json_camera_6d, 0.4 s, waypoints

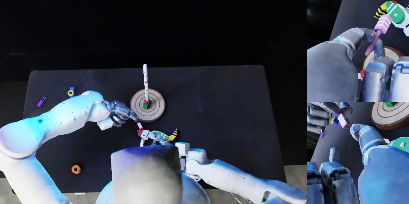R -21 146 1119, -53 -80 28, 85 -50 19, 35, tips -49 -72 202, -46 -116 202, -26 -75 100, -5 -78 94, 13 -85 83. L -64 74 1146, 85 51 17, -21 2 98, 2, tips -37 90 189, -38 99 190, -25 76 99, -4 79 94, 15 84 84. Camera 1231, -1 -36 -93
{"right": {"position": [-0.021, 0.146, 1.119], "rotation": [0.009, -0.340, -0.940, 0.848, -0.495, 0.188], "gripper": 0.035, "thumb": [-0.049, -0.072, 0.202], "index": [-0.046, -0.116, 0.202], "middle": [-0.026, -0.075, 0.100], "ring": [-0.005, -0.078, 0.094], "little": [0.013, -0.085, 0.083]}, "left": {"position": [-0.064, 0.074, 1.146], "rotation": [-0.491, 0.863, -0.121, -0.209, 0.018, 0.978], "gripper": 0.002, "thumb": [-0.037, 0.090, 0.189], "index": [-0.038, 0.099, 0.190], "middle": [-0.025, 0.076, 0.099], "ring": [-0.004, 0.079, 0.094], "little": [0.015, 0.084, 0.084]}}

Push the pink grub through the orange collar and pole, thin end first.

{"right": {"position": [-0.023, 0.142, 1.121], "rotation": [0.010, -0.338, -0.941, 0.849, -0.495, 0.187], "gripper": 0.037, "thumb": [-0.048, -0.073, 0.202], "index": [-0.046, -0.116, 0.201], "middle": [-0.026, -0.075, 0.100], "ring": [-0.005, -0.078, 0.094], "little": [0.013, -0.085, 0.083]}, "left": {"position": [-0.062, 0.076, 1.141], "rotation": [-0.483, 0.865, -0.133, -0.198, 0.040, 0.979], "gripper": 0.000, "thumb": [-0.037, 0.090, 0.190], "index": [-0.038, 0.099, 0.190], "middle": [-0.025, 0.077, 0.099], "ring": [-0.004, 0.079, 0.094], "little": [0.015, 0.084, 0.084]}}
